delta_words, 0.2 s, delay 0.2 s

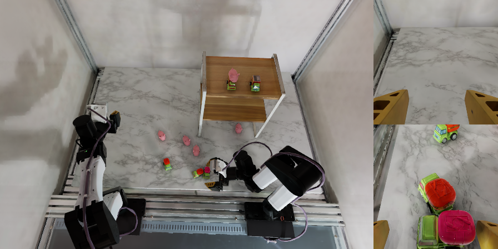R 112 957 271, -88 47 9, 12 3 99, 80. L -308 766 472, 5 36 93, 100 0 -5, 49. Camera 978, 2 88 48, 100 -2 0

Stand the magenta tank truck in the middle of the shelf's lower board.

R left 2 down 6 away 10 tipaway 2 cw 2 open 1 L right 0 tipaway 0 open 1
